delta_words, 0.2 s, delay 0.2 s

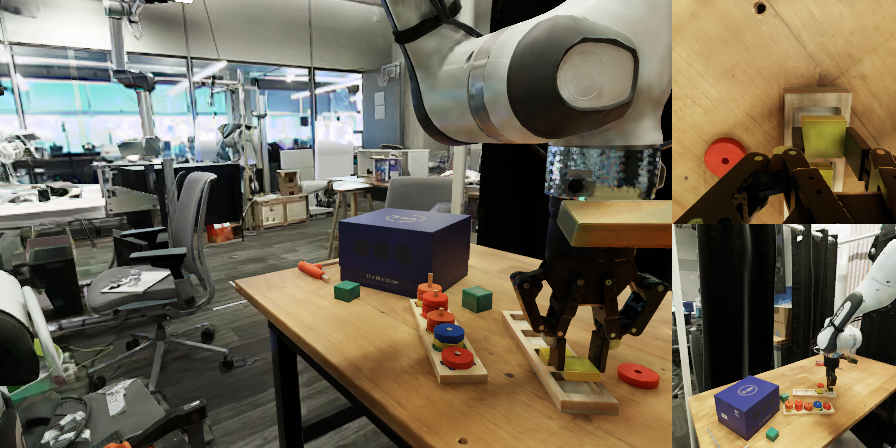R 242 226 377, 0 100 0, -99 0 13, 31. Camera 269, -1 20 98, 100 3 0

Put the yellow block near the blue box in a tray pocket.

R right 1 down 6 away 1 tipaway 0 close 31
